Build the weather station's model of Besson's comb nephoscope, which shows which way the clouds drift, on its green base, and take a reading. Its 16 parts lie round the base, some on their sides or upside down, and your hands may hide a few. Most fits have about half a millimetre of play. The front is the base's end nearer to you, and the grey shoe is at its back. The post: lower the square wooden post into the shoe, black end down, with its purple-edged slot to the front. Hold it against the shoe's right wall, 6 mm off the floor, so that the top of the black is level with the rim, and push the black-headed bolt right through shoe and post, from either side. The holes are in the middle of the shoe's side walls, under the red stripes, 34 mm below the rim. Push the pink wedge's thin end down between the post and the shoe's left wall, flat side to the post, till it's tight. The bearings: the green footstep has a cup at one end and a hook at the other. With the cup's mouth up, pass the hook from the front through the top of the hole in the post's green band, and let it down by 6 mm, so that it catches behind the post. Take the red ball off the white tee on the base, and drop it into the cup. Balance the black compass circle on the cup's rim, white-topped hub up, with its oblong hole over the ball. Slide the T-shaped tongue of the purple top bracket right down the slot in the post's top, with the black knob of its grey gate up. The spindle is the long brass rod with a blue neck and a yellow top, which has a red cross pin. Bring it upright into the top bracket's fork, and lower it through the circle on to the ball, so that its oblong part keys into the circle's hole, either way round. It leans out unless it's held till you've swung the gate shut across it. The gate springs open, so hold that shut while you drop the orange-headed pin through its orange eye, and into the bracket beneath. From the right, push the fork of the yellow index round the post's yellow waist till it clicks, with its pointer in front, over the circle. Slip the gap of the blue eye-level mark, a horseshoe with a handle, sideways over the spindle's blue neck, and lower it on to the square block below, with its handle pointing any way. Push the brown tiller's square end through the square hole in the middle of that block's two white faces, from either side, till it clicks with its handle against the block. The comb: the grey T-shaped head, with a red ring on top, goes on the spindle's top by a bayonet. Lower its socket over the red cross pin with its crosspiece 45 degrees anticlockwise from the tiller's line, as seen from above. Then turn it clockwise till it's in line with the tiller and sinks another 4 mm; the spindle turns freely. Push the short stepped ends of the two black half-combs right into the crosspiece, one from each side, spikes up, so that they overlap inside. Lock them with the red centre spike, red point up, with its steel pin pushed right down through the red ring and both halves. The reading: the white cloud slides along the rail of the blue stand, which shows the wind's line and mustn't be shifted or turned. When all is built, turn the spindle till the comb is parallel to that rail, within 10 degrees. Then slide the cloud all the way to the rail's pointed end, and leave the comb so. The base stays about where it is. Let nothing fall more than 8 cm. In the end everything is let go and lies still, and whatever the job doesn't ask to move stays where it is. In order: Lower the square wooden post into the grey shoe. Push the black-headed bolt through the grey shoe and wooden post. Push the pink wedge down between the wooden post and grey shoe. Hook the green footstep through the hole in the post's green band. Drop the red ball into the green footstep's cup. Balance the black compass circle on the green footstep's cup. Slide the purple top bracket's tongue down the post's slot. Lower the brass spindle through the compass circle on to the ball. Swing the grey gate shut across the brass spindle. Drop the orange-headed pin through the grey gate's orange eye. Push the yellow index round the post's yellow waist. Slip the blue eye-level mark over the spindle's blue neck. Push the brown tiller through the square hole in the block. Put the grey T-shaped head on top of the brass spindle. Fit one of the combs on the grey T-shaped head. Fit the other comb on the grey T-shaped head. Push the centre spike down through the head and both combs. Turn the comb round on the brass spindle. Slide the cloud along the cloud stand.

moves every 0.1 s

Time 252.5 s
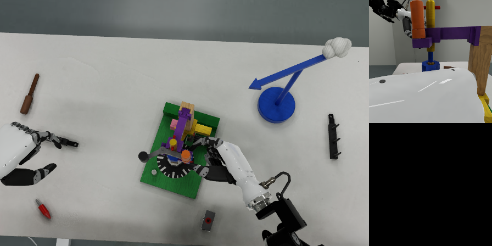C572 R506698295401497512512501599023e595691212 L435687295568573509524465590032e381621210

R518514499 L464524531495478498500
R522511498 L464525531495477497500
R533505496498502500500 L465527531495478496500
R542500494497502500500 L467528530495479496500
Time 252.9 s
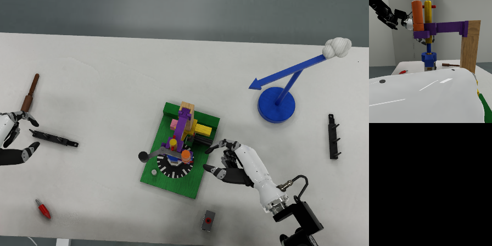C572 R514700294401496514514502599023e600688208 L421696307566571525495471596032e381625216

R550495489 L469528528494478495500
R555493487498501500500 L472527526494478494500
R557492484 L475527526494479494500
R556492482499500499500 L477526526494479494500
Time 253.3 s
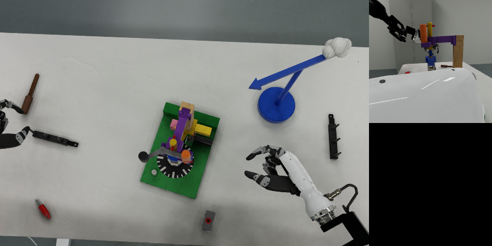C572 R538692288401493515514503599023e613672195 L406709319559569541458483589032e382635225

R555492480 L478524525494479495500
R555494479499500498500 L480522525494479495500
R554494477499500497500e515435483 L481520524494479495500
R554495476498500496500e510431491 L482518522494479495500
